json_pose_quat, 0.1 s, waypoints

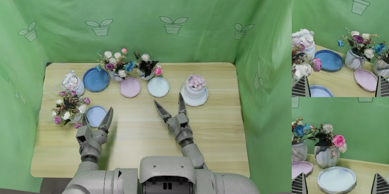R 434 -56 78, 93 30 -21, 31 -95 0, 119. L 330 260 147, 92 1 -39, 14 -94 30, 119. Camera -43 55 1233, 39 0 -92, 2 -100 1
{"right": {"position": [0.434, -0.056, 0.078], "rotation": [0.099, -0.768, -0.123, -0.620], "gripper": 0.119}, "left": {"position": [0.330, 0.260, 0.147], "rotation": [0.089, 0.821, 0.144, 0.545], "gripper": 0.119}}

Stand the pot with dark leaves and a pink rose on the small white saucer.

{"right": {"position": [0.486, -0.006, 0.072], "rotation": [0.120, -0.761, -0.148, -0.620], "gripper": 0.120}}
